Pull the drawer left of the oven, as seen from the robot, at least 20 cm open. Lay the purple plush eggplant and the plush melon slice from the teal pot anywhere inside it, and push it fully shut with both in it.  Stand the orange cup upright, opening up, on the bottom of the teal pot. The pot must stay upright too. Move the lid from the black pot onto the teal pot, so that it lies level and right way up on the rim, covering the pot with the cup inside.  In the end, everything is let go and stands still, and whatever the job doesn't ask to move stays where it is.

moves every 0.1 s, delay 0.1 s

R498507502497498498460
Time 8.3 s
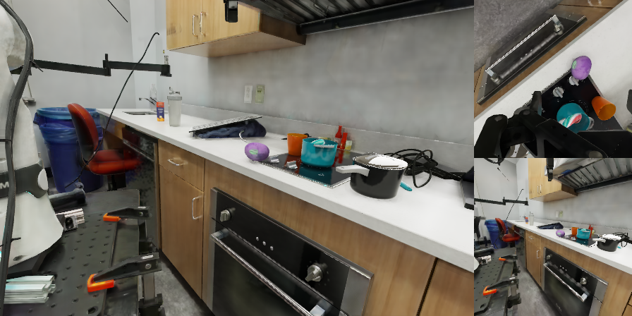C515 R490463407507596527489474596089e380405332

R496513505493496496460
R492524508488492492460
R491531511485490488460
R490537513482488486460
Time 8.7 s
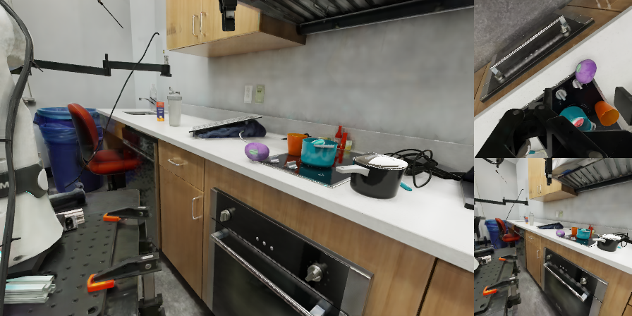C515 R488468408509597520483481597063e379405332

R489539512481487485467
R488539512481486484477
R489539512482486484486
R490539511482485485495
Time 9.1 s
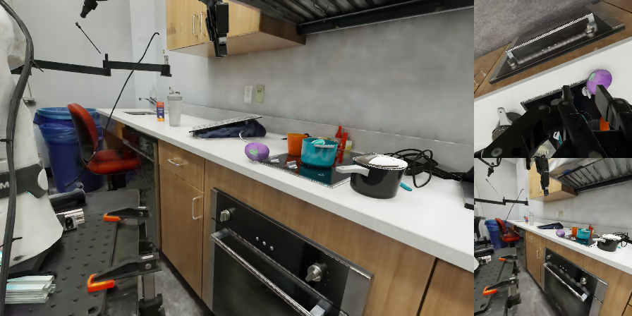C515 R484480412521598503467504594029e377405335

R490539511482485485500
R491539512483484486500
R492539514483483487500
R493539515484481489500
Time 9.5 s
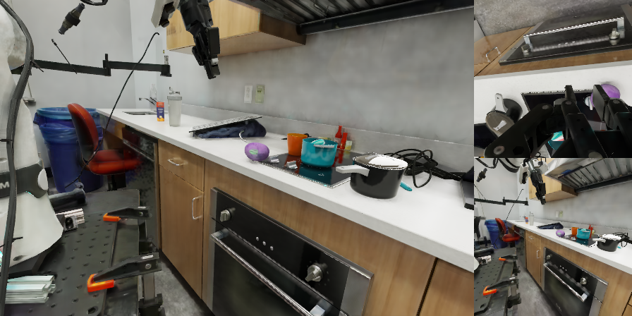C515 R480492416535593489454527584026e376405338

R495540516485480490500
R496540517486479492500
R497539518486478494500
R499538519487477496500
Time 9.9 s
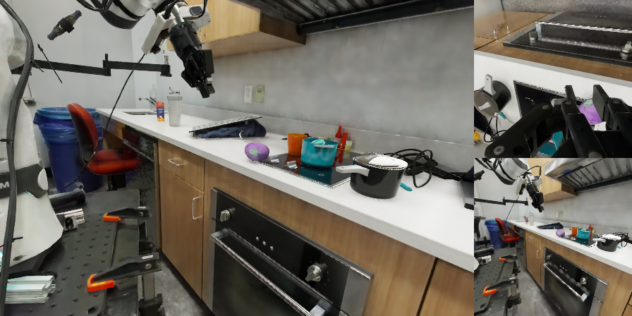C515 R476504420547587483440546566026e379405342

R501537520489477497500
R503537521490475499500
R503536521491474500500
R503535522491473502500
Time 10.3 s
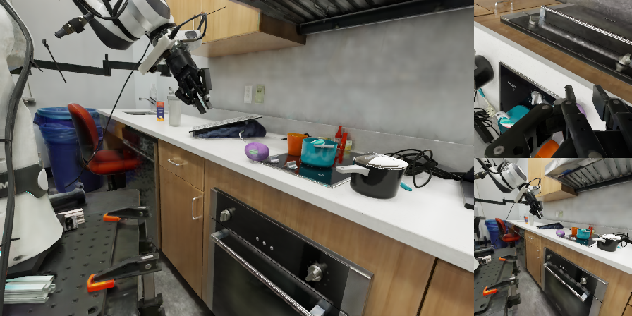C515 R475514425554583484429555544026e385403347

R502535523492472503500
R501534525493472504500
R500534526494472504500
R499534527495471504500
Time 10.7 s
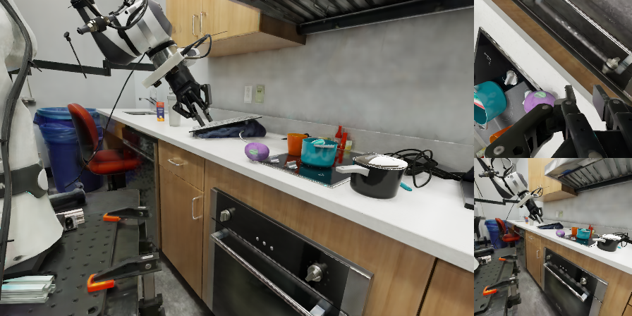C515 R475524432556582492420557518026e394402351

R498534529496471505500
R496535532498471505500
R495535535499471505500
R493535538501472505500
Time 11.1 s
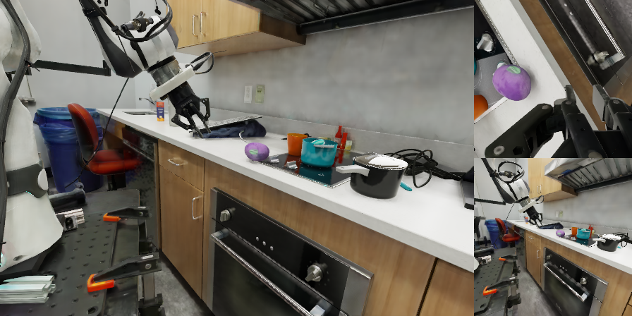C515 R473534438555584505417555491026e405403356

R491536541502473506500
R493527533503481506500
R491527534504483506500
R490527537505483505500
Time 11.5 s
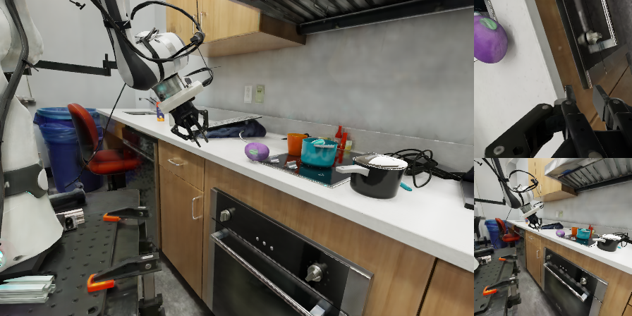C515 R470543447549585518421552468026e420405360

R490525535506484504500
R487528537506485505500
R484529539507485505500
R481530542507484505500
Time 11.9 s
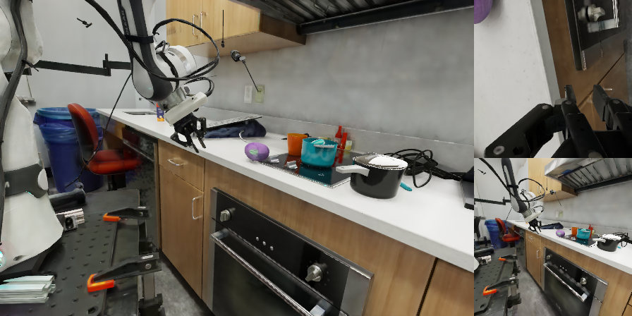C515 R466551455543586529426552457026e433410363

R479530544508485505500
R478530545508486504500
R477530545508487504500
R484523535506491503500
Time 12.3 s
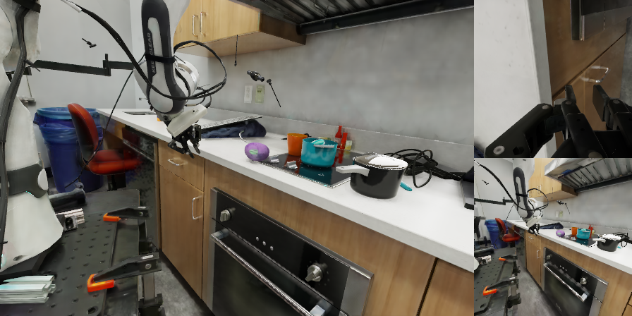C515 R459558466535584541433553448026e444418368

R485522535507493502500
R485521537507493501500
R481521541508493501500
R485516534507495501500
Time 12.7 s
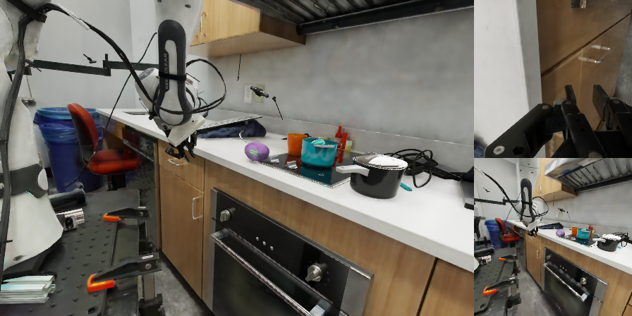C515 R453565475528583548437554444026e452426373

R483516536507496500500
R481516538508496500500
R478517542508495499500
R482514534507497500500
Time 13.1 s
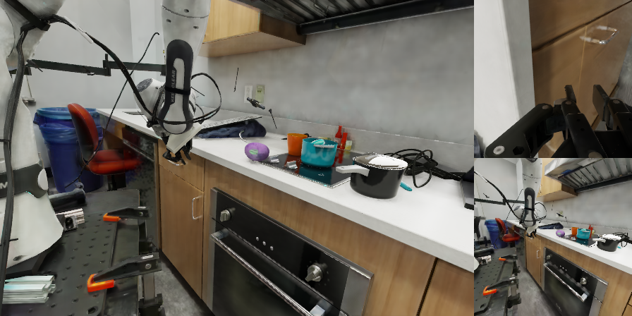C515 R447570483525580555441557444026e456434378

R481514536507498500500
R480513538507498499500
R477513542508498499500
R482510534507499499500
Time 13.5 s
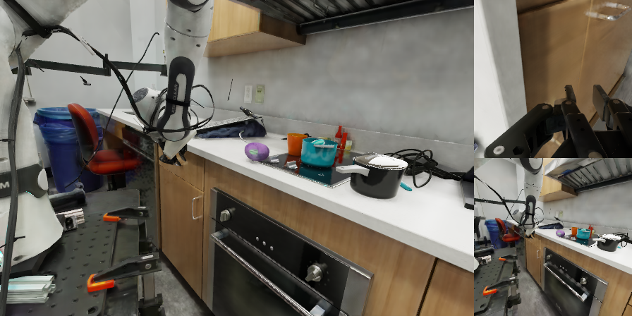C515 R440574492523577560443561444026e458442384

R480510536507500499500
R480510537507500498500
R478510539507500498500
R482508533506501499500
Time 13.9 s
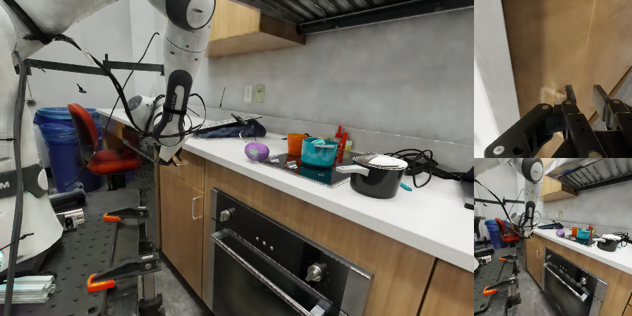C515 R433577501523573564445564447026e458449390

R484506530506501499500
R488504527505502499500
R490503525505502498500
R491502522505502498500
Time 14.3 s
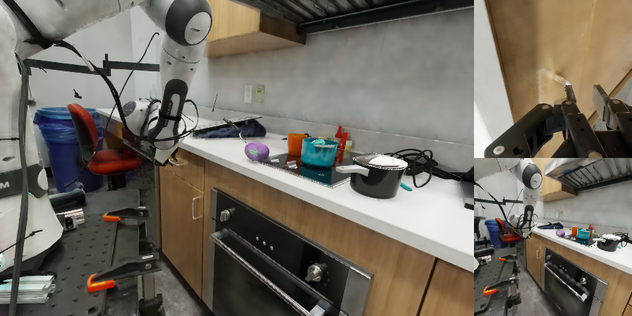C515 R428580508524570567446567449026e456454395

R492502519505501499500
R495501515504501499500
R498500513503501499500
R498499513503501499500
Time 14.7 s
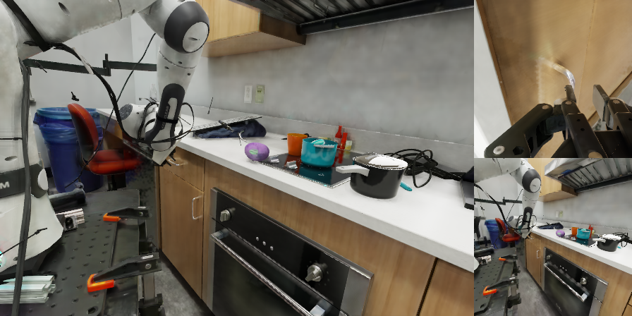C515 R425581512525569568446569451026e454457398

R497499514503501499500
R496499514503501499500
R496500513503502499500
R498499511503502499500
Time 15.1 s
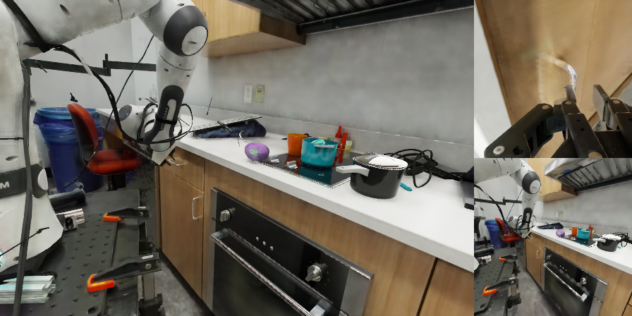C515 R424581514525568569447569451026e454458399

R499499508503501499500
R501498507
R502498506
R502498506
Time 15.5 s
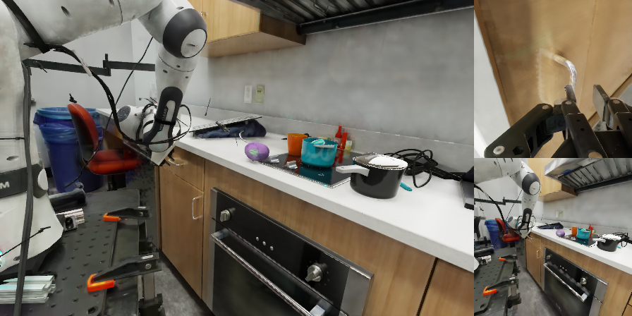C515 R423582515526567569447570452026e453459400

R502498505
R501498504
R500499503
R499499502
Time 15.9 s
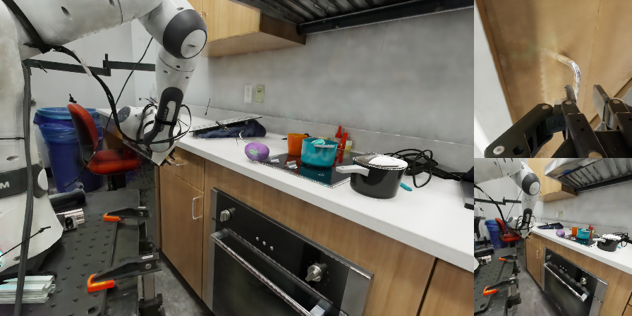C515 R423581516527566570447571453026e453459400

hold
hold
hold
hold
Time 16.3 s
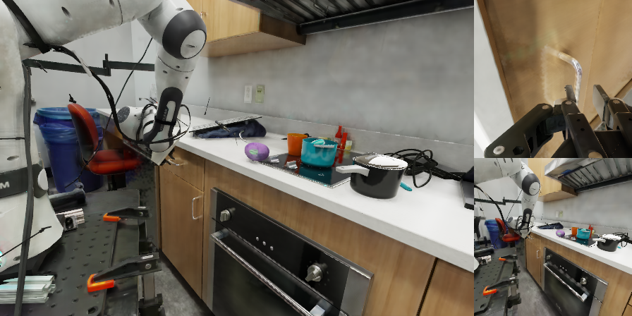C515 R423581517527566571447571454026e453460401

hold
R504506506
R507511513
R507515517
R506518517
R503516514
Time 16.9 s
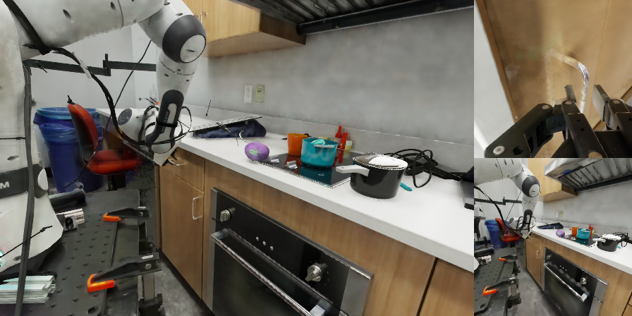C515 R425582520528565571446572456026e452462402

R501513510
R500509507498498500500
R499506504497497500500
R499504502497497500474
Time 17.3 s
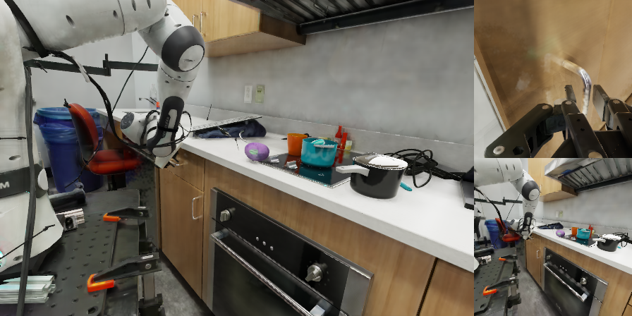C515 R426586522529564571445572457026e452466404

R499503500497497500474
R499503499497497500477
R499502499497497500486
R501500501498498500492
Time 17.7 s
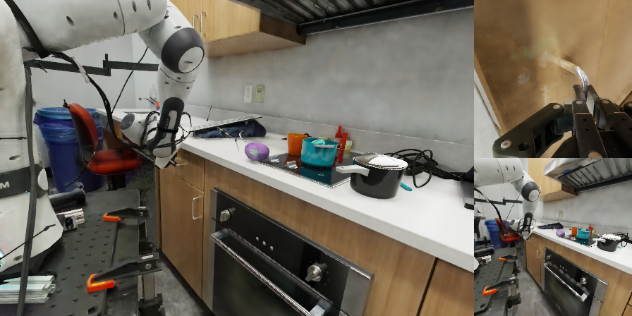C515 R425586523528565571446571456009e452467404

R501500501498499500492
R501500500498499500492
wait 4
R491500492
R480500483
R469500473
R458500463
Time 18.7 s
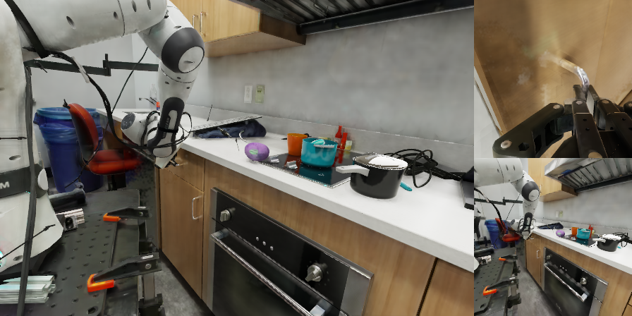C515 R425586522528565570446571455009e451466404

R451500458
R447500454
R445500452e482473504
R445499452e481474505
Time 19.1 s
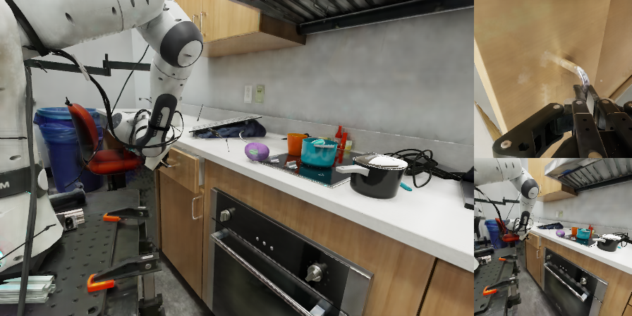C515 R416586515529565570447572455009e450463404

R445499452
R445499453
R446499453
R446499453
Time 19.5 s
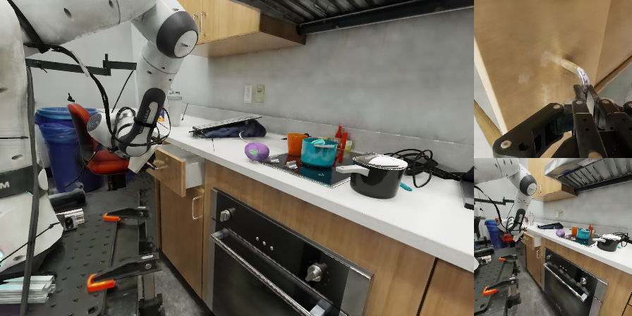C515 R405586505529565570447572455009e446458405

R446499454
R447499454e476485508
R458499464e479486507
R461499467
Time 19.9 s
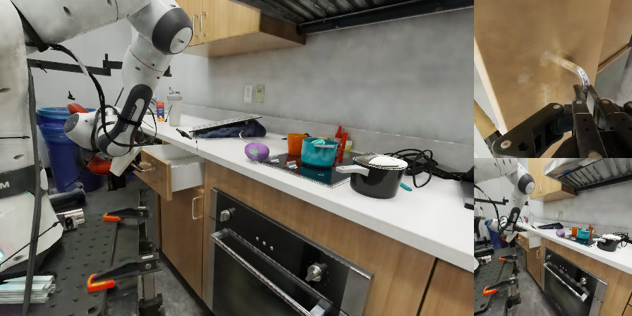C515 R394586495529565570448572455009e442456406

R465499470
R467499471
R468499473
R471499475
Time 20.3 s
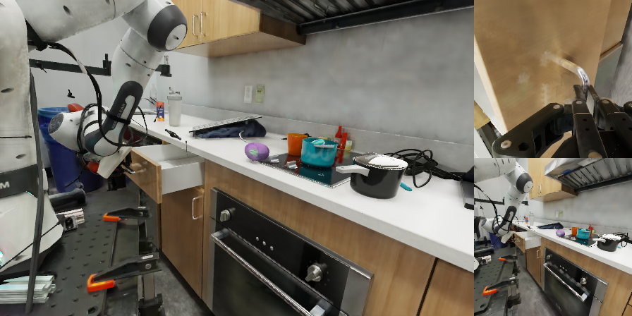C515 R387586489529565570448572454009e439454408

R474499478
R476499480
R478499481
R479499482
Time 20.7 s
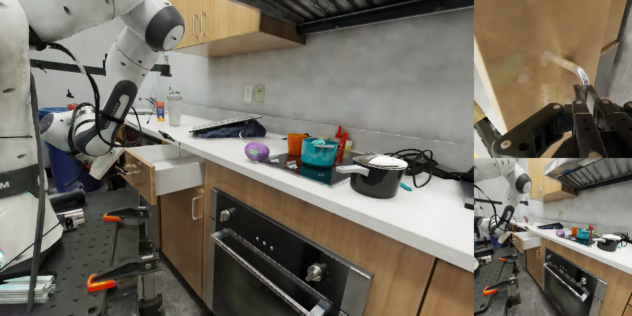C515 R383586485529565570448572454009e437454409

R479499482
R478499482
R480499483
R482499485
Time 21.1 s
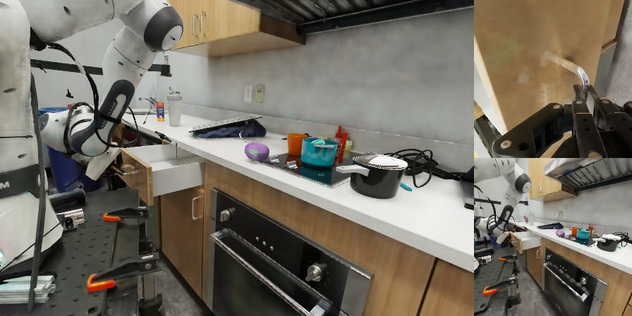C515 R381586484529565570448572454009e436454409

R484499487
R486499488500499502532
R486499489500499502532
R487499489500499502530
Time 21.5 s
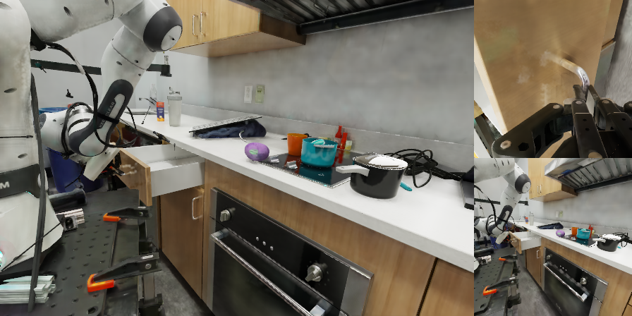C515 R379586482528566570448572454014e435454409

R492498492500500501521
R499498494500501501513
R504498497
R508498501
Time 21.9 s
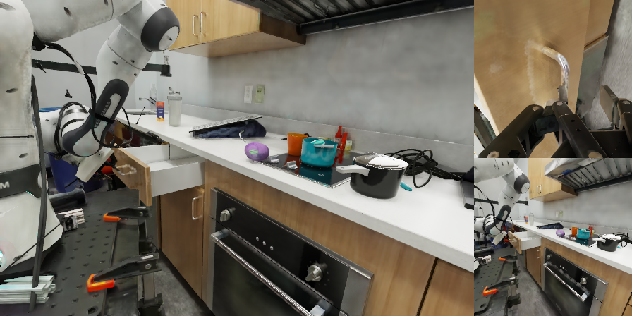C515 R375587480526566570447570453040e434454410

R509497502
R509497502
R507497502
R504497501
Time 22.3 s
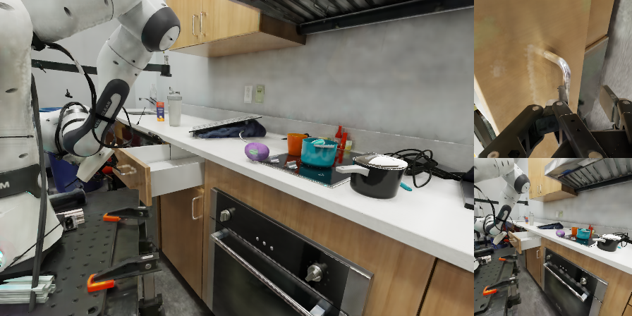C515 R376587480527566570446570454040e434454410

R501498501
R500498500
hold
hold
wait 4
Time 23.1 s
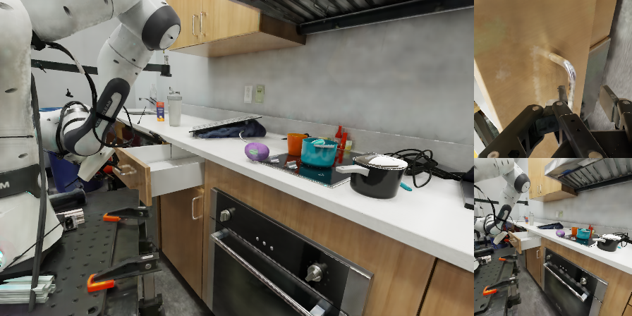C515 R377586480527566570446571454040e434453409

R496491490
R492482481499500500500
R498471467493503499540
R508462458487506498540
R522462459485506497540
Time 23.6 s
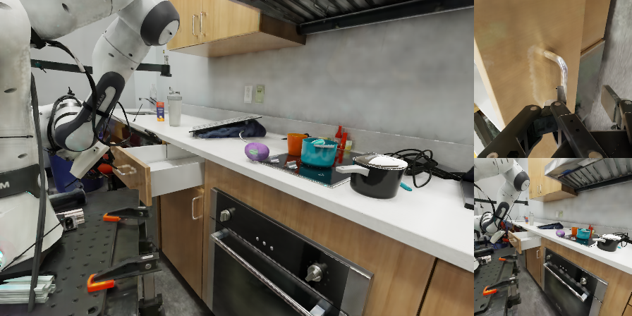C515 R375582474529569566445568452048e434449407

R531465464486504497537
R535471467488502499528
R538476471488501500520e509455456
R538479473489500501511e507457455
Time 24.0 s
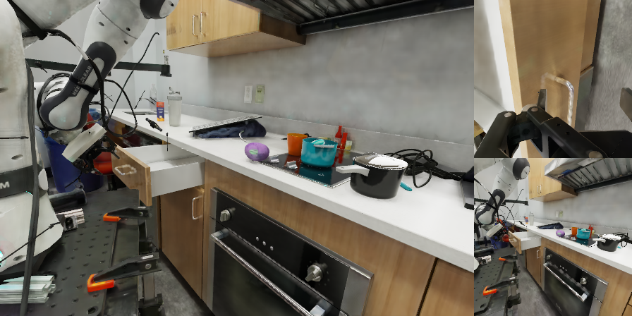C515 R383573462536577553443563447082e437436398

R538478476490499501500
R538478479491499501500
R539478481491498500500
R540479482491498500500
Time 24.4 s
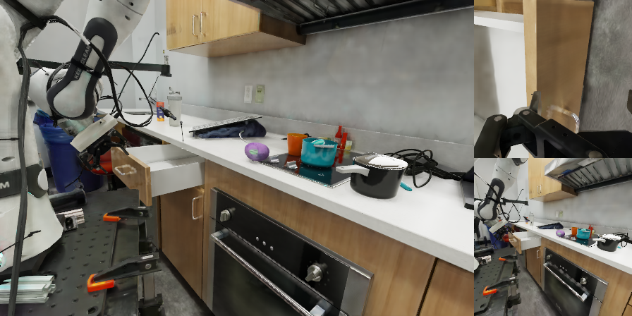C515 R395568454537582543442557442089e440426386

R540480485491497500500
R541480487491497501500
R541481489492497501500
R542481492492496500500e477472463
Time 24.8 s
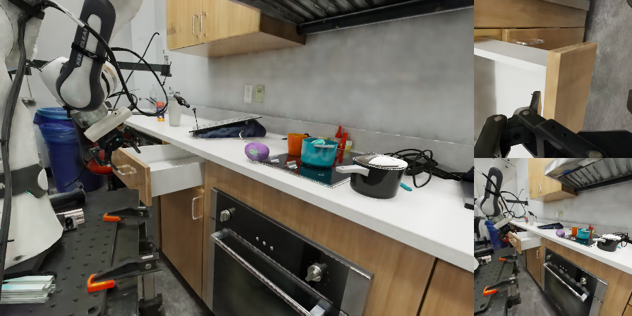C515 R409563447538586534443551436089e439418374

R543482494492495500500e474475468
R543482496493495500500
R544482500493494500500
R544483502493493500500
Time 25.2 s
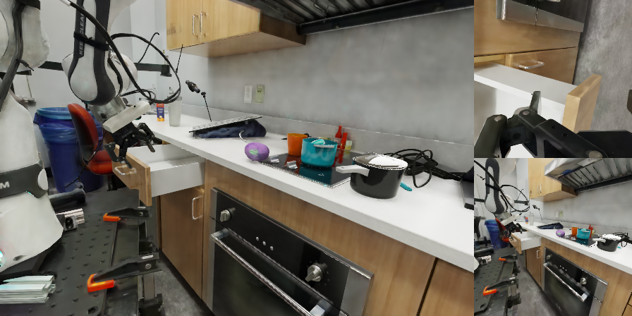C515 R423560442538589526444544430089e435411364

R544483504493493500500
R544484507494492501500
R545483511494492501500
R545483515495492501500
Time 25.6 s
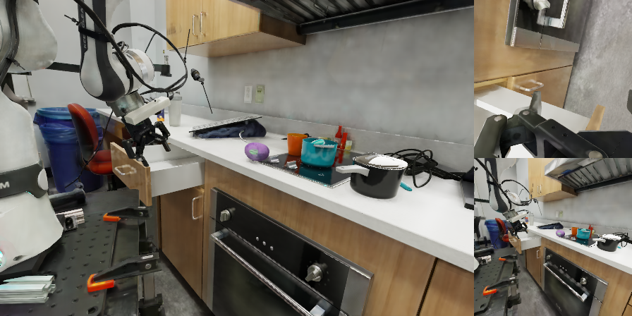C515 R437558439539590518448537424089e431408359

R546482518495491502500
R546483519496491503500e508501491
R547483519496491503500e511503492
R548483520497491504500
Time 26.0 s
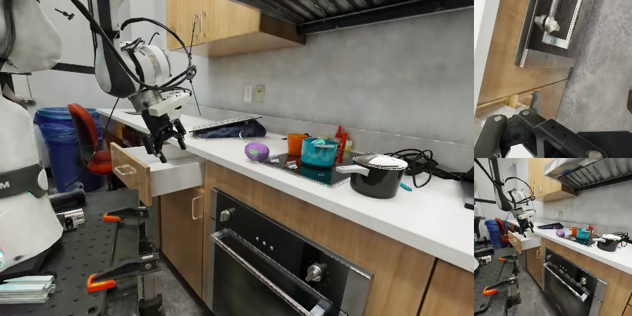C515 R451555439539592511452530418089e432408356

R548482521497490504500
R549482522498490504500
R549482522498491505500
R548483521498491506500
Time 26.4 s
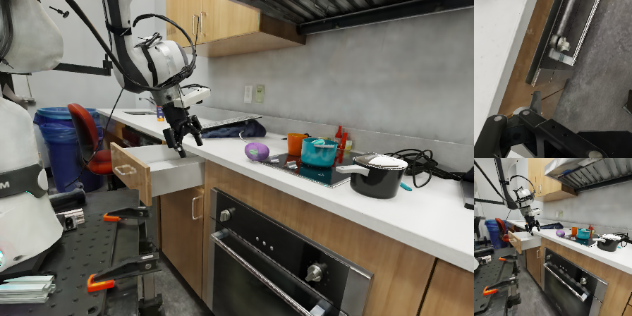C515 R465550441538592507458524413089e434408354

R548483521497491507500
R548483521498492507500
R549483521498492507500e536517487
R549483521499492507500e536519488
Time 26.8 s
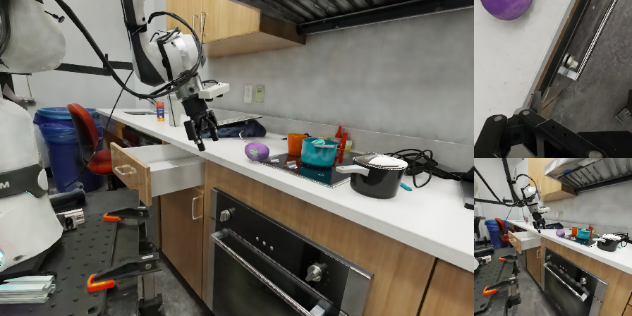C515 R478545443535594504463518409089e439410351

R550483520499492507500
R551483520498492507500
R550484520498492507500
R538489518500493507500
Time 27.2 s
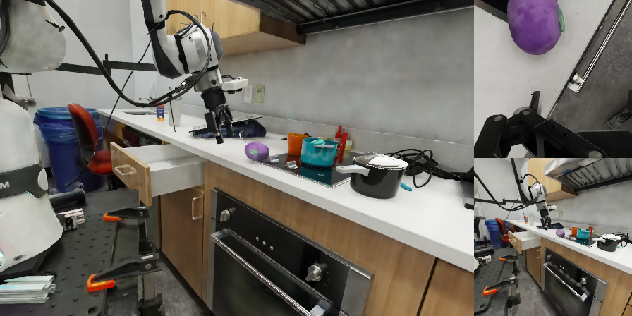C515 R492540445532595501469511406089e445413349

R534492517501494506500
R532494516500495506500
R532494515500495505500
R530494515500496505500
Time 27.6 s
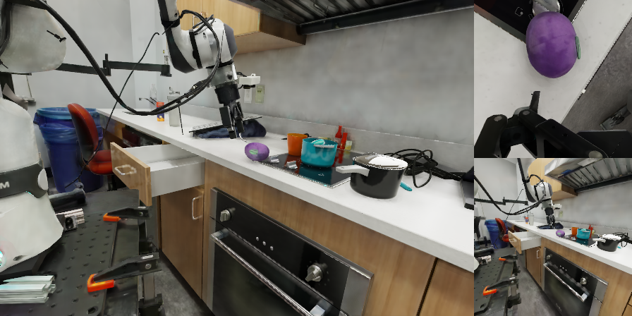C515 R500536447529596499473508404089e450416348

R526496515501496504500
R523498514501496504500
R521499513501497503500
R520499512501497503500e513512505
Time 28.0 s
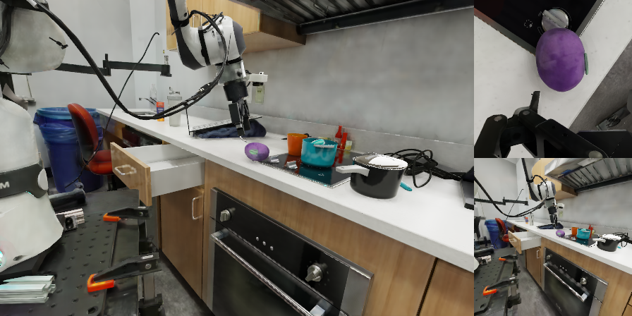C515 R505534448527596499476505403089e453418347

R519499511501498503500e512511505
R520499510500498502500
R519499510500498502500
R517500510501498502500
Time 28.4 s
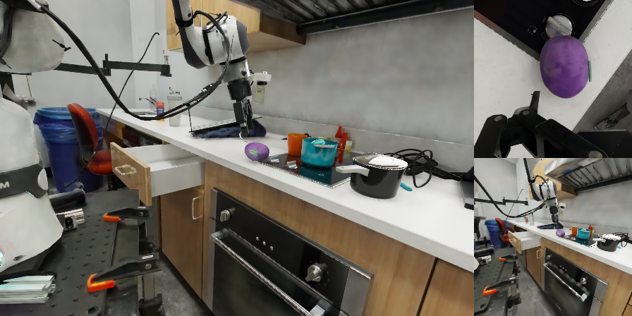C515 R508534449527596498477504403089e454419348

R514501509502498503500
R512502508502499503500
R511503508502499502500
R511503508
